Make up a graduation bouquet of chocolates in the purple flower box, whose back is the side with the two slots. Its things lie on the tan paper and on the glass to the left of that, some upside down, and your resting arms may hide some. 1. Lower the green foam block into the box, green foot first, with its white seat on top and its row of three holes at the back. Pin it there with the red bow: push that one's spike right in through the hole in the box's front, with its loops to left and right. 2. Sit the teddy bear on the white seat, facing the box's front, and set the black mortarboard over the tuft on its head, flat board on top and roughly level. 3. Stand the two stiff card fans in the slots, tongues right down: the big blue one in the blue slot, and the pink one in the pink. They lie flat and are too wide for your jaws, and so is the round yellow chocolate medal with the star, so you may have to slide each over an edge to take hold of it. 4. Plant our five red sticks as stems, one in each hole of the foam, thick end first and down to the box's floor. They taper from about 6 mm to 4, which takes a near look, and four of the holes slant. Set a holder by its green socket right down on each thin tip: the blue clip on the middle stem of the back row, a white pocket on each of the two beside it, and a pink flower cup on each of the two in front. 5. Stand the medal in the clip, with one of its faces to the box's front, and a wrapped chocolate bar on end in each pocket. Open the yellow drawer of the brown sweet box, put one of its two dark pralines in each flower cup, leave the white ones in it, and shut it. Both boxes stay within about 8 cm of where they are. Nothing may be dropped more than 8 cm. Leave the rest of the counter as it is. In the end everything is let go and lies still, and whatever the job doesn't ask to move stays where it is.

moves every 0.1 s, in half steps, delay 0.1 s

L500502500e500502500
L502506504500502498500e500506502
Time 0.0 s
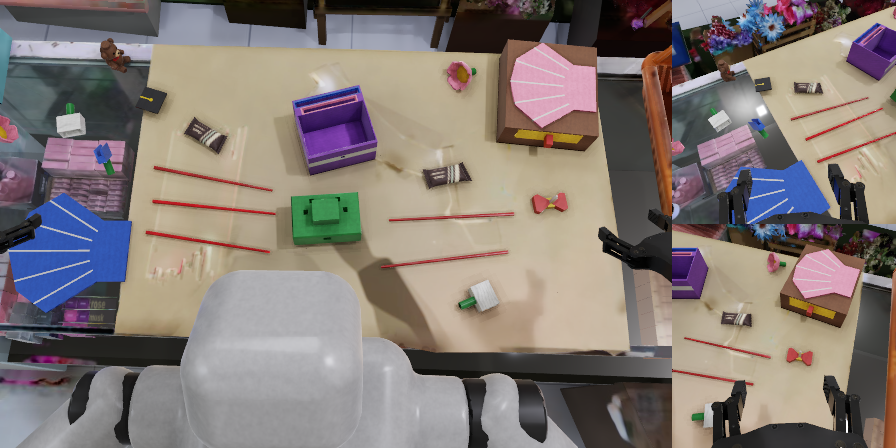C573 R601694310473560575594502533073e597697197 L387694319536558573590500456073e378697206

L506512508500504496500e500512506
L509518513502504494500e498518508
L513524515502506492500e499524510
L517530519503508490500e499528514
L523534523503510488500e497532520
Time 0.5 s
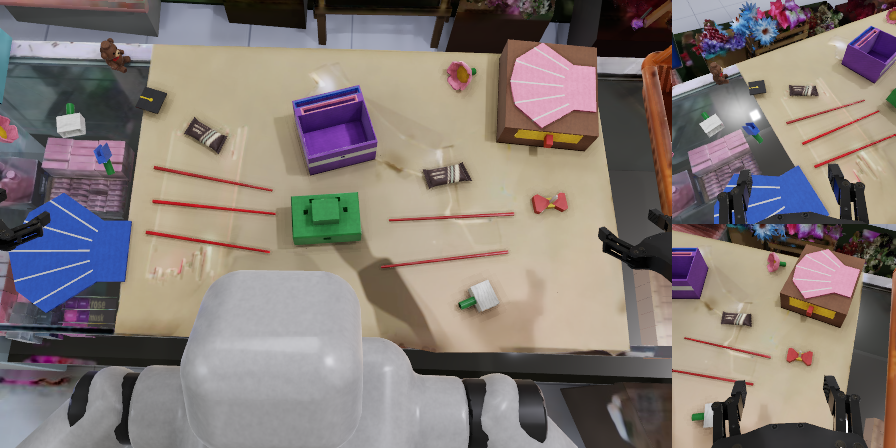C573 R601694310473560575594502533073e597697197 L390699322542555572588495452073e377701208

L529536528505512488500e497536524
L536538532505512486500e497540526
L544540534505514486500e496540532
L554542537505518486500e496540536
L564540537505520486500e496540540
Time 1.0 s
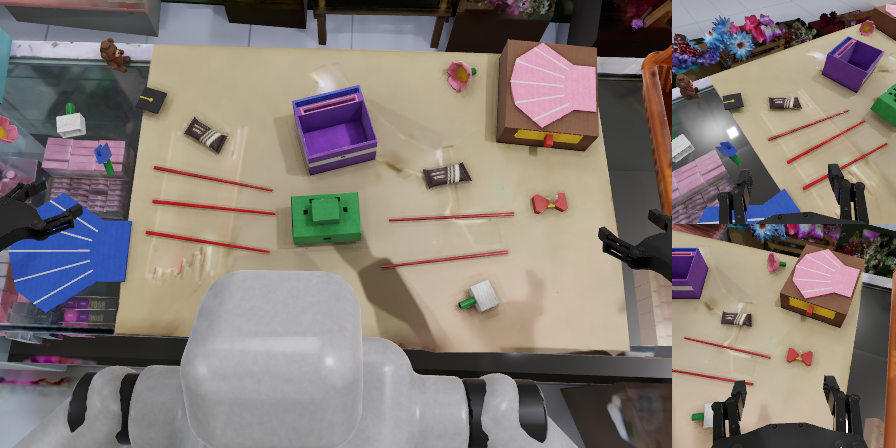C573 R601694310473560575594502533073e597697197 L400709330556547568580488442073e377710215

L572540538505520488500e498540544
L580538536507522488500e498540546
L588534535507526488500e497538550
L594532531507526490500e497534554
L601528527506528492500e499530556
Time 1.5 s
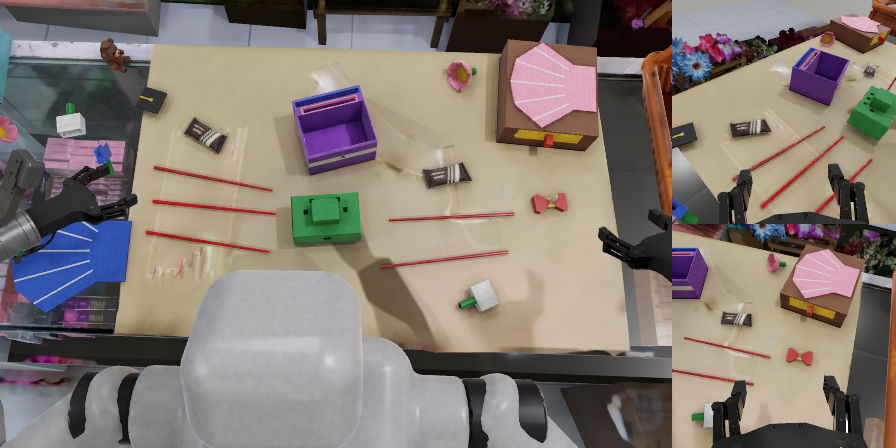C573 R601694310473560575594502533073e597697197 L420718338573538557566484426073e376719226

L605528522508528494500e499528556
L607524516508528494500e499524556
L608522510506530494500e499520558
L606520504506530498500e499514560
L602520497508528500500e499512556
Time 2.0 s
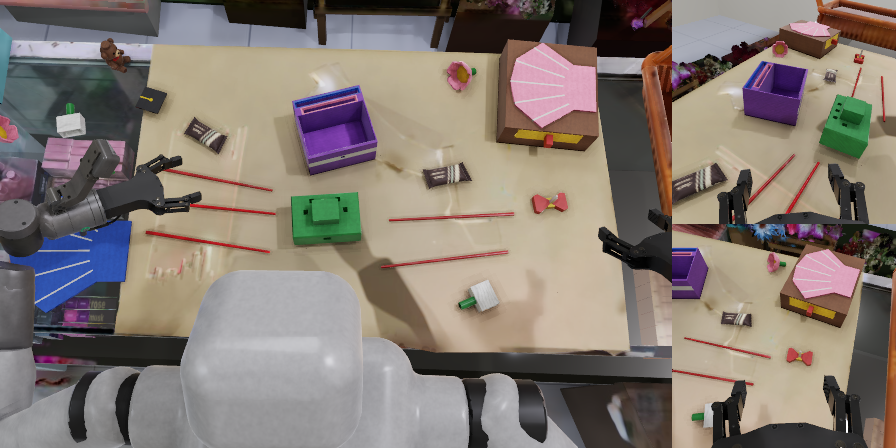C573 R601694310473560575594502533073e597697197 L446724342586532539545487412073e376725240

L599520491508528500500e499508552
L593520485508528500500e499504552
L585520483508526502500e499502548
L577522480506524502500e500500546
L569520478506522504500e500496542
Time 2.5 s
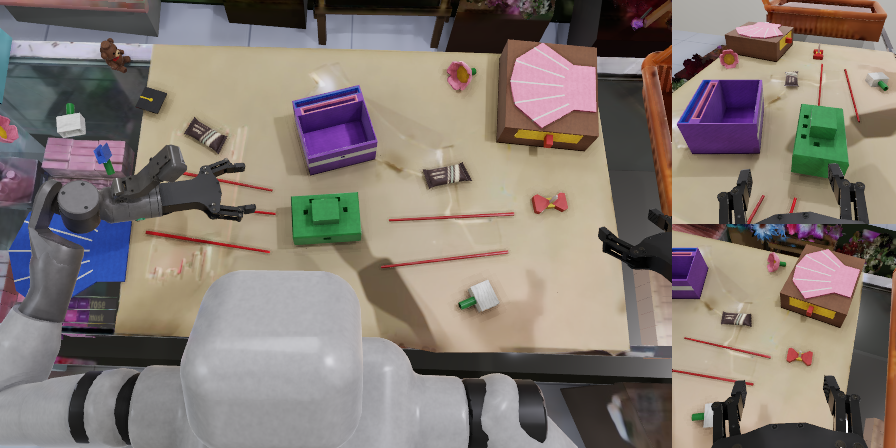C573 R601694310473560575594502533073e597697197 L470730337593531519522495403073e376726253

L559520477506520504500e500494538
L551518477506518504500e500494534
L541520480504516504500e500494528
L533516482504512504500e499494524
L525514485504510502500e499494518
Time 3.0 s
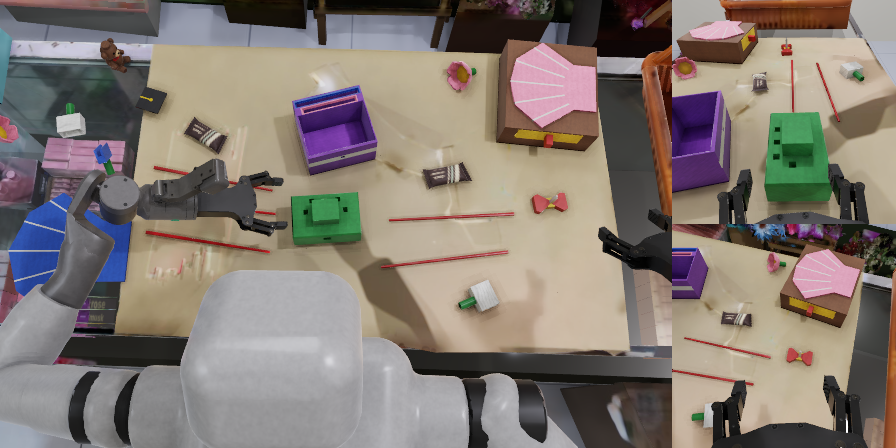C573 R601694310473560575594502533073e597697197 L480734332594533508509499400073e376725260

L519510487502508502500e499496514
L510506495e499498510
L504502498e500498504
hold
hold
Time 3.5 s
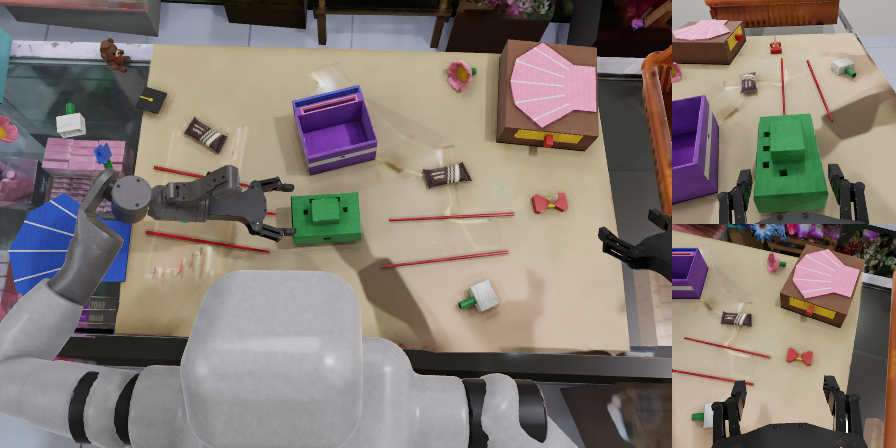C573 R601694310473560575594502533073e597697197 L483736330594534505506500400073e376725262

hold
hold
L512504501500500500484
L522508501500500500484
L530510502500502498489
L530510502
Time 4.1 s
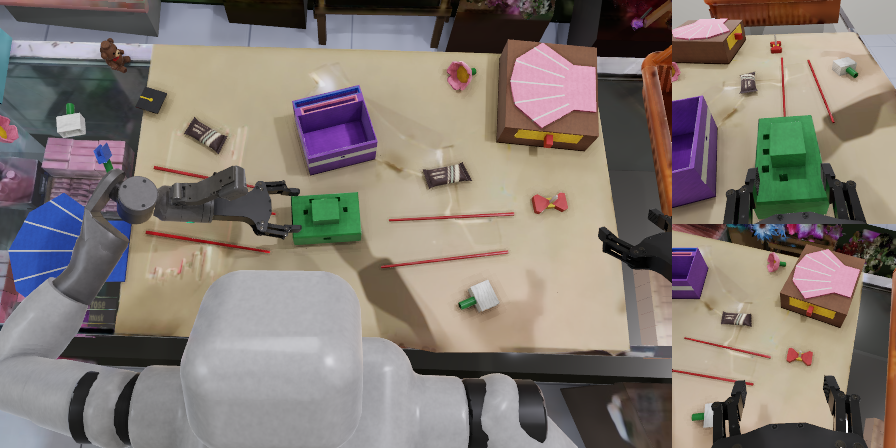C573 R601694310473560575594502533073e597697197 L487737330594534505505500400057e377726263

L528510503
L518506501
L518506503
L524510503
L528510501
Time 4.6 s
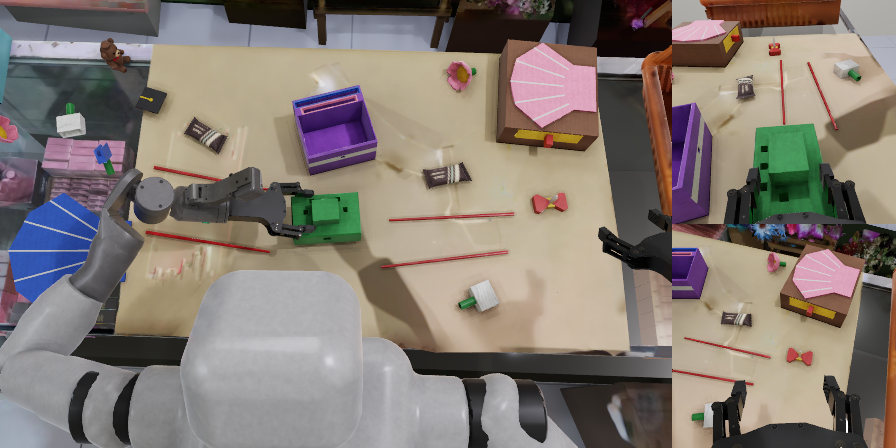C573 R601694310473560575594502533073e597697197 L492739331594534505505500400057e381729266

L524508501
L522508503
L524510503
L516506503500500500484
L506502500500500500484
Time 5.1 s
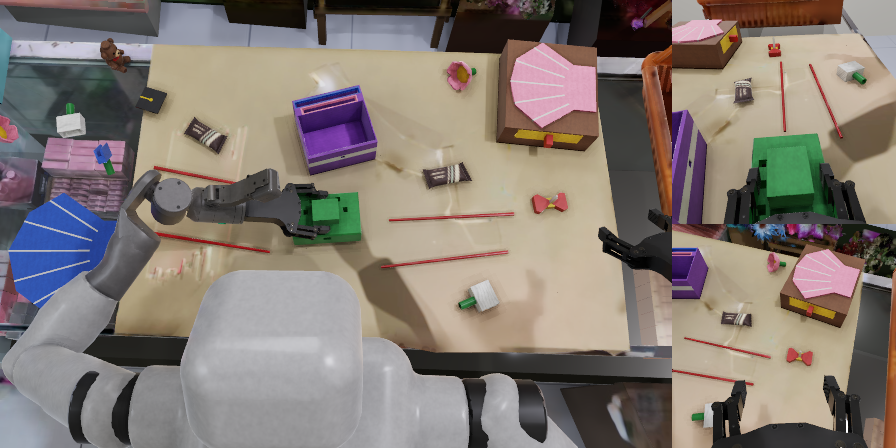C573 R601694310473560575594502533073e597697197 L498741331594534504505500400052e384732268

L500502502500498500490
hold
hold
hold
hold
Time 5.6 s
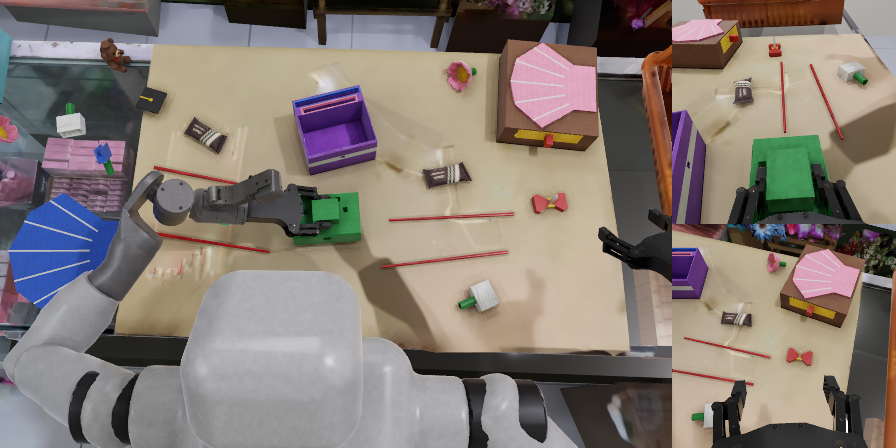C573 R601694310473560575594502533073e597697197 L498741331594534505505500400042e384732268

L500500502500500500483
L500500500500500500483
L500500500500500500488
L500500500500500500488
L500500500500500500488
L500480502
L502460502
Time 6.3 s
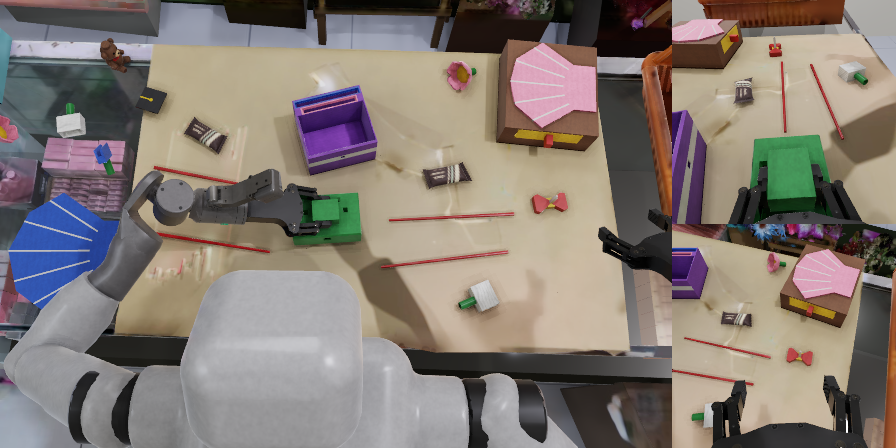C573 R601694310473560575594502533073e597697197 L498741331594534505506499400038e386733269

L531438524495498486490
L560428545490494471490
L573428560486492465490
L577430560486492465490
L577430560486492465490
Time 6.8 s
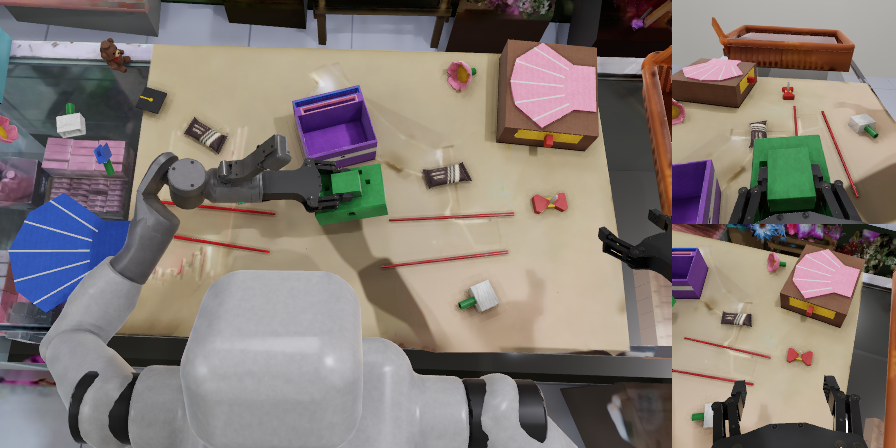C573 R601694310473560575594502533073e597697197 L511724342599514508510488401038e397739276

L577428558484492465490
L546456535491496479490
L517484511496500494490
hold
hold
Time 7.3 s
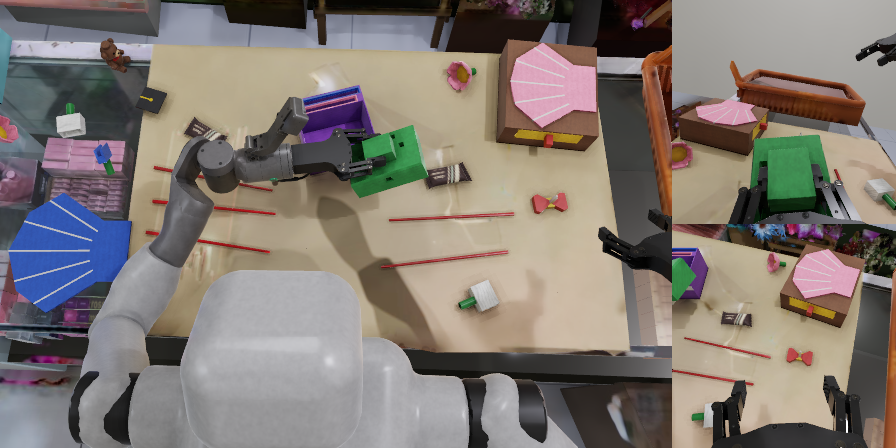C573 R601694310473560575594502533073e597697197 L520715349599500511511480403038e410743282

hold
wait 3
L504492496502500496490e498500498
L513470491503500486490e494496502
L521442487501500476490e488490507
L523424485498498468490e483484515
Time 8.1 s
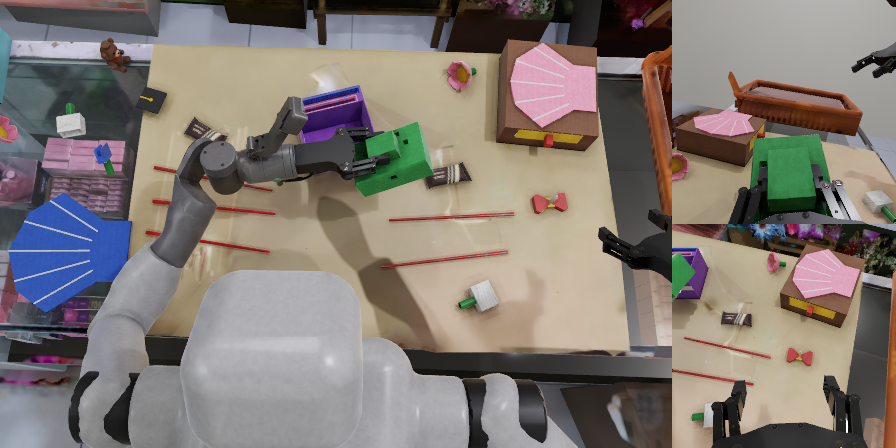C573 R601694310473560575594502533073e597697197 L523708348599489511509479403038e409742283

L519416489492496464490e479482517
L512424499484494463490e477480517
L503436510478490465490e479480517
L495458520476490471490e479482513
L493476520479492479490e483484511
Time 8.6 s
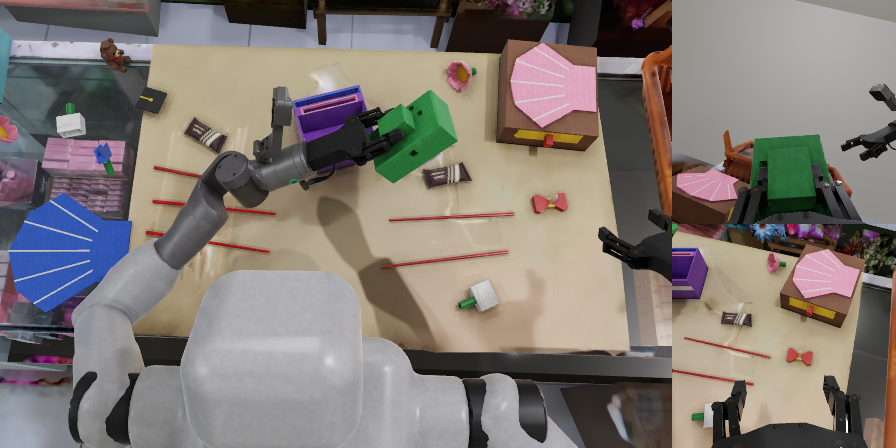C573 R601694310473560575594502533073e597697197 L524690350589460523506461408038e405738286

L495490516487494487490e490490507
L500496504494496496490e496496502
hold
hold
hold
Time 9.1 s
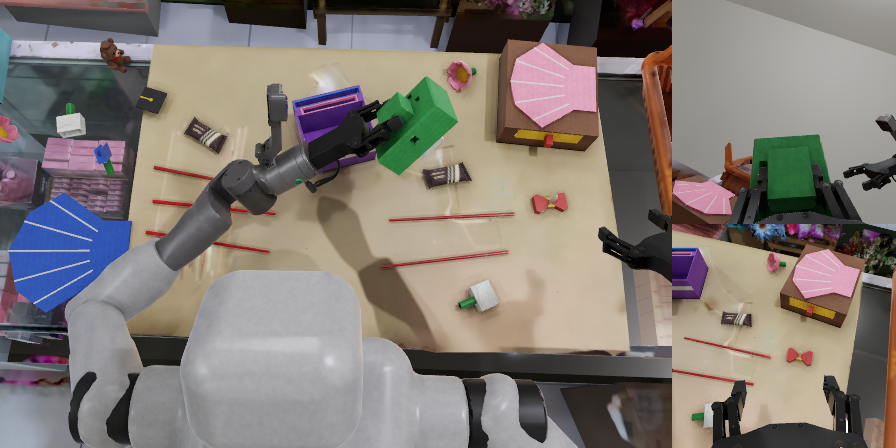C573 R601694310473560575594502533073e597698197 L524688352586458528507454411038e403736287

hold
R502502500e500502500
R506508504502498498500e498508500
R510516509506496496500e494516500
R511524513510496495500e488524497
R515532519514496493500e484532499
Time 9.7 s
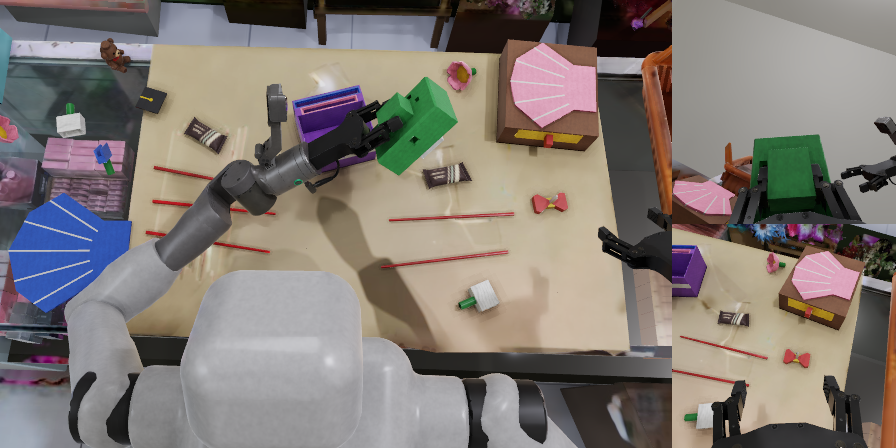C573 R603696312473558577594498535073e596700198 L524688352586457528507455411038e403736287

R511538523517492491500e484538501
R504542528521488491500e482544505
R498546534523488491500e480550507
R488548539526486491500e475554511
R474544545530484492500e475556515
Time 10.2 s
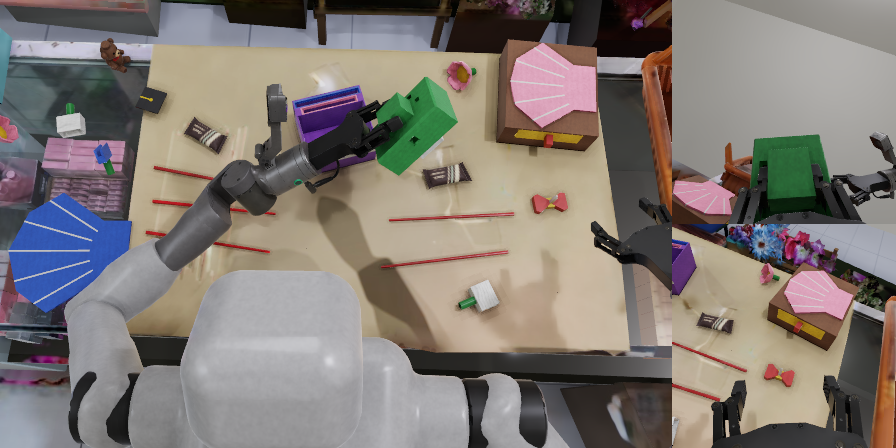C573 R603707319470546584589481542073e591711199 L524688352586457528507455411038e403736287

R459540548532482494500e473558519
R443534549534480494500e473560523
R427524552538478494500e470560528
R413514549540476496500e470558530
R401502547542476498500e470556534
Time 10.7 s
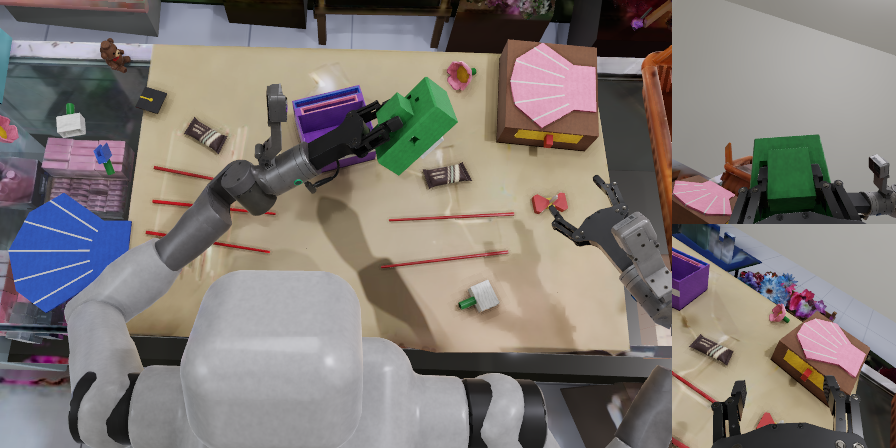C573 R588715331456520587578460548073e584725204 L524688352586457528507455411038e403736287

R394492540544476500500e470552536
R388480532544474502500e472548539
R389474522542476502500e474544539
R393468514542478502500e474538537
R400464505538478504500e476532535
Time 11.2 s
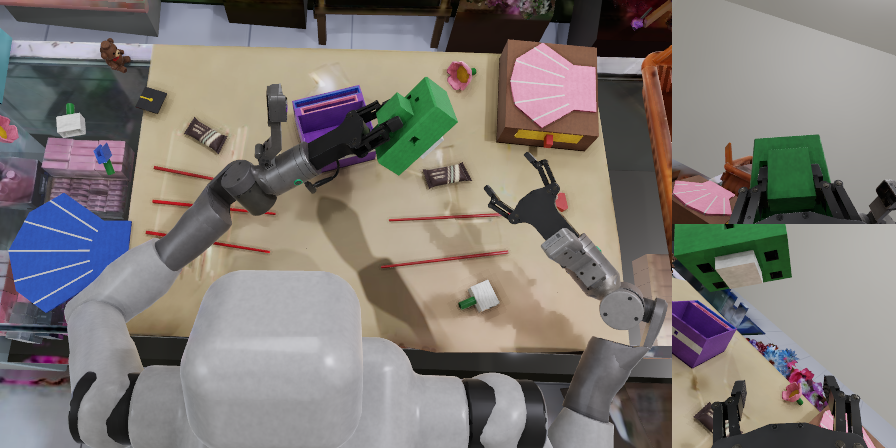C573 R561710338438488578567441544073e578735213 L524688352586457528507455411038e403736287

R414466499532482504500e480528533
R432470496528486503500e483522527
R448476495520488503500e489516519
R470486498512494503500e493508514
R488494499e498504506
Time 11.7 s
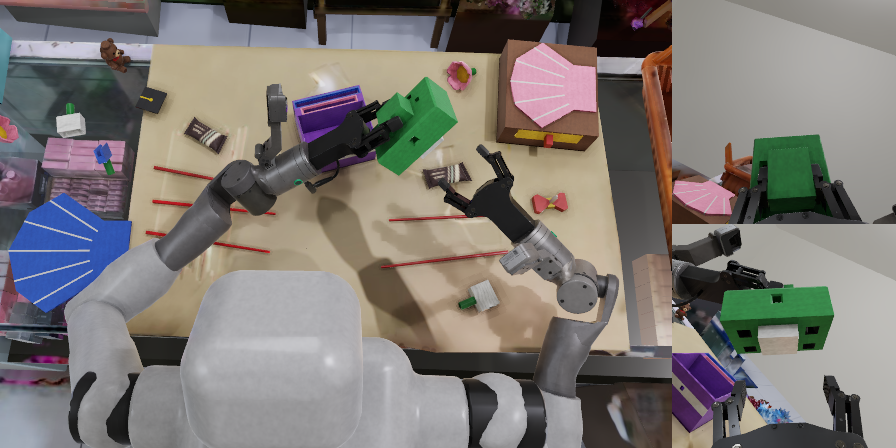C573 R545703337430472566564433539073e574740218 L524688352586457528507455411038e403736287

hold
hold
hold
hold
R490494505500498500489
R481490511500498500489
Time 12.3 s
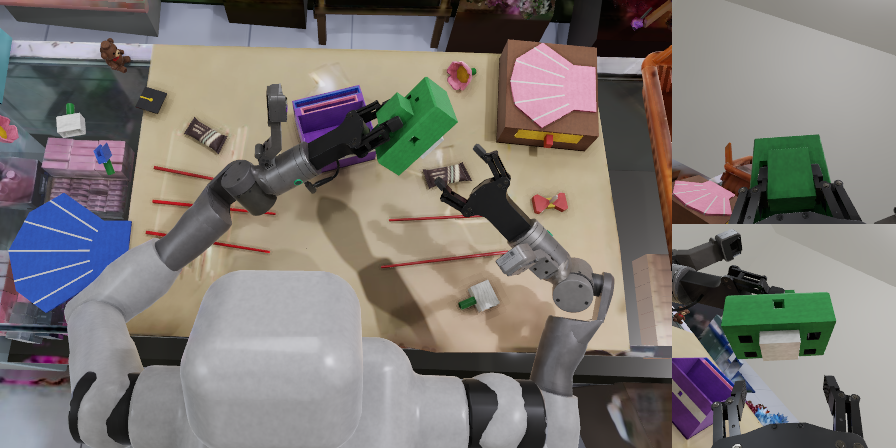C573 R544703338430471566564434539069e574741219 L524688352586457528507455411038e403736287

R475486515500500500492
R475486515
R475486513
R486490507
R485490509
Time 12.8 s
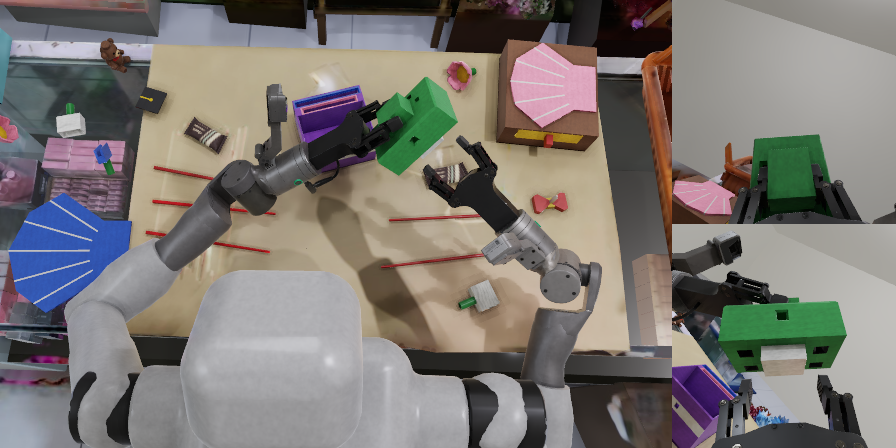C573 R539701341430471566564434539062e573742222 L524688352586457528507455411038e403736287

R481490517
R477486519
R481488515
R483490513
R483490515
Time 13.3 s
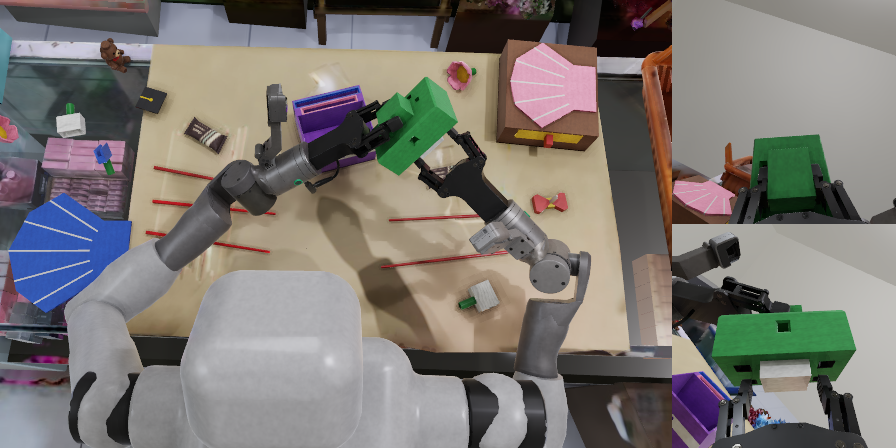C573 R535699344430472566564434539062e573744226 L524688352586457528507455411038e403736287

R489492509500498500485
R496494502500498500485
R500500500500498500474
R500500500500498500482
R498500500500500500487
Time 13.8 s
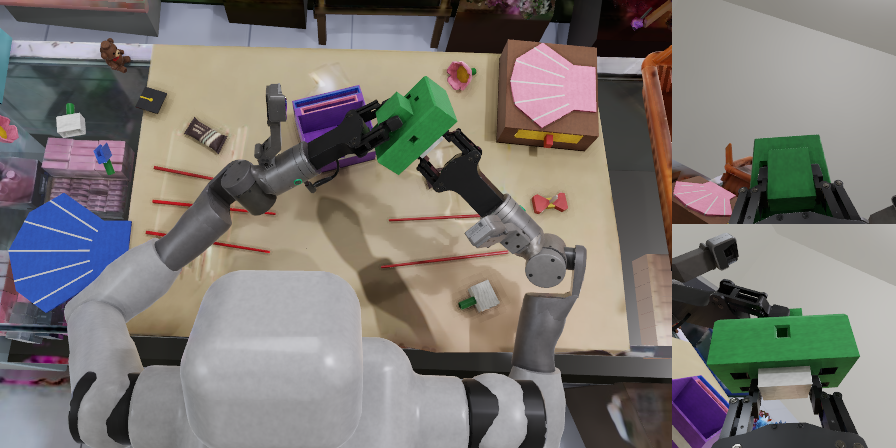C573 R533698346430471565564434539044e573744227 L523688352586457529507455411038e403736287

R498500500500500498487
R498500500500500500487
L500502498500502500519
L500502498500502500519
L500502502500500500515
L500502504
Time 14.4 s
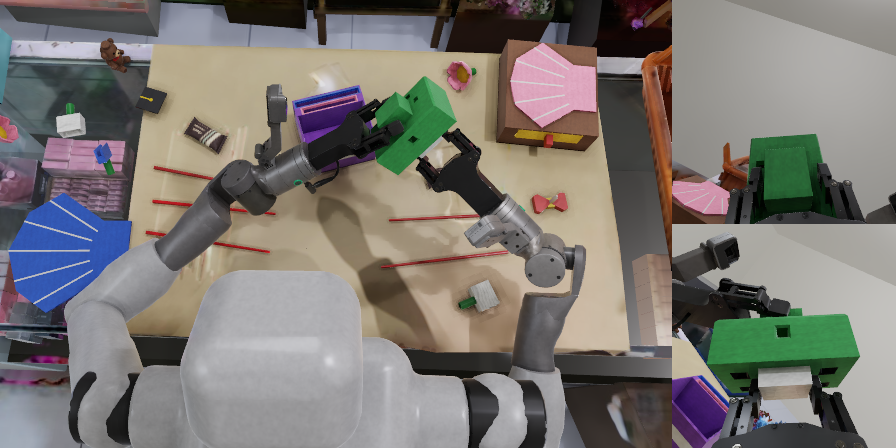C573 R533698346430471565564434539044e573744228 L524688352586457528506455411055e403736287

L500502504
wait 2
L498500504
hold
L488504499
L478510495
L478508495
L478508495
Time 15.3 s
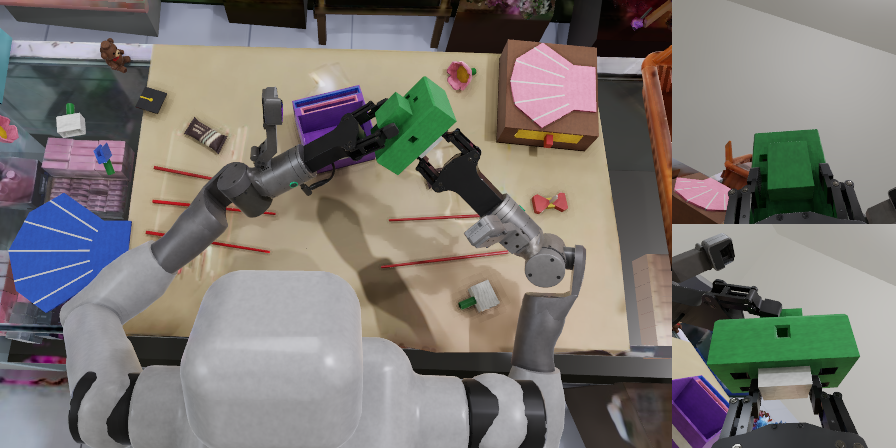C573 R533698346430471565564434539044e573744228 L521690351586458528507455411056e400736285

L474508493
L472510493
L472510493
L472510493
L470512492
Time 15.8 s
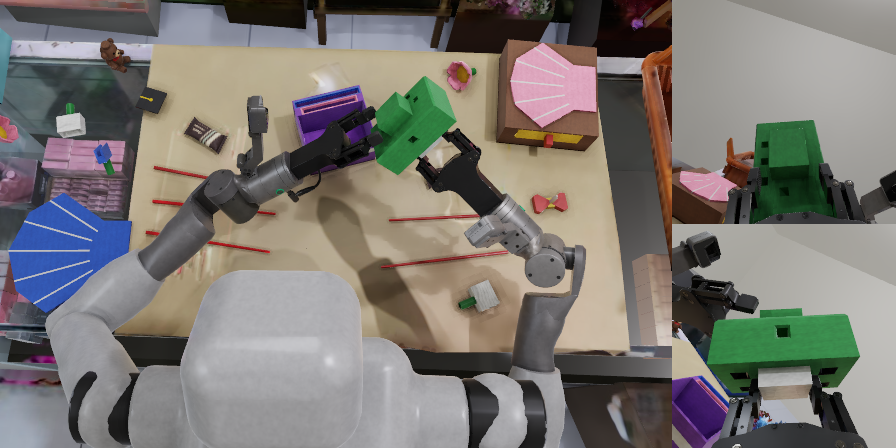C573 R533698346430471565564434539044e573744228 L515693349586458528506455411056e396735281

L470512492
L474510493
L480496503
L483484515
L483480521
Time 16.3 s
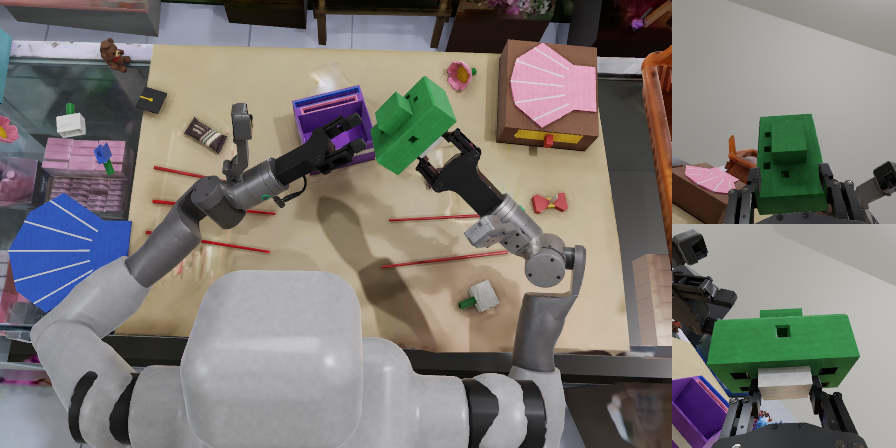C573 R533698346430471565564434539044e573744228 L510694349586457528506454411056e392734278

L483480523
L483480521
L481480521
L481482521
L483482521
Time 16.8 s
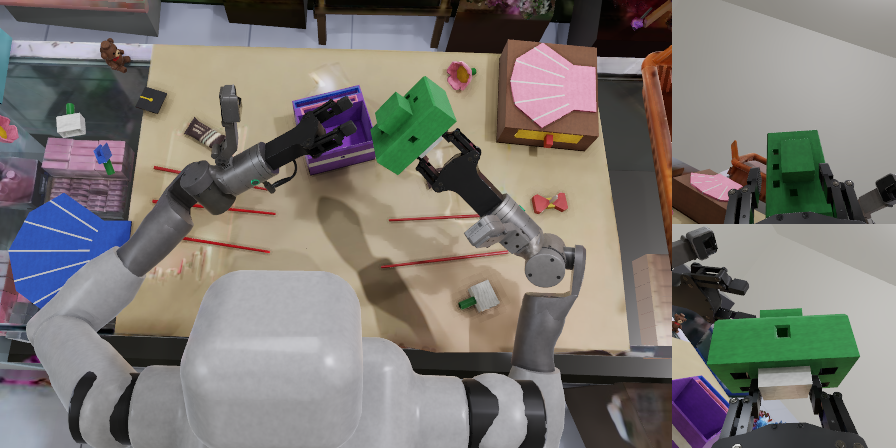C573 R533698346430471565564434539044e573744228 L506690354586457528506454411056e391732281

L483480521
L483480521
L481480523
L481480523
L481480523
